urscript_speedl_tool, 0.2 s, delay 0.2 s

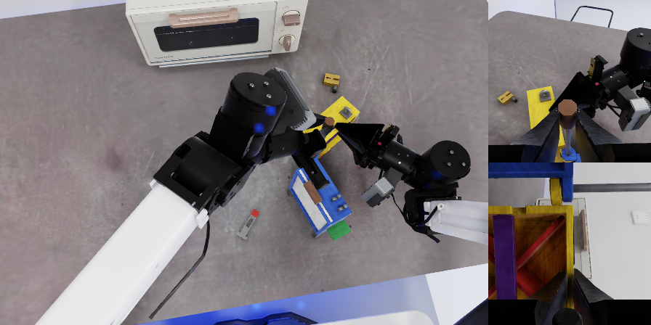R 177 619 296, -84 0 54, 1 -100 0, 6. L 120 498 241, 77 49 41, 47 1 -88, 13. Camera 764, 0 94 34, 100 0 0

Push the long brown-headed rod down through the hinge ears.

speedl(in_tool([0.000, 0.000, 0.000, 0.00, 0.00, 0.00]), a=5) # right
rq_move(255) # right
speedl(in_tool([-0.027, -0.001, 0.012, 0.00, 0.00, 0.00]), a=5) # left
rq_move(254) # left
